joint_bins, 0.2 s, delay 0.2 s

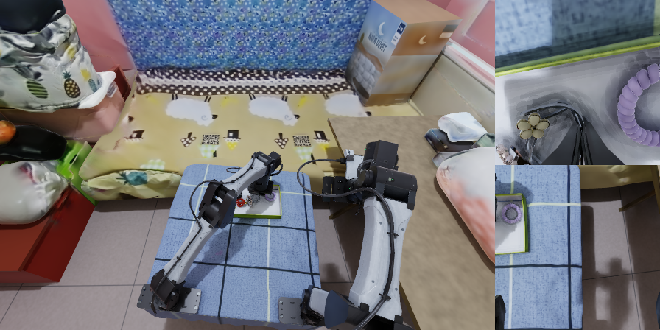R joints -14 76 99 -84 -6 -12, 273 -277 328, 49 -1 -87, 0 -100 1, 98. L joints -33 152 140 -77 0 -26, 425 -49 17, 1 0 -100, -13 -99 0, 4. Camera -93 -17 869, 63 3 -78, 8 -100 2

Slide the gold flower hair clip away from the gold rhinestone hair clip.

128 128 128 128 128 128 255 128 128 128 128 128 128 0
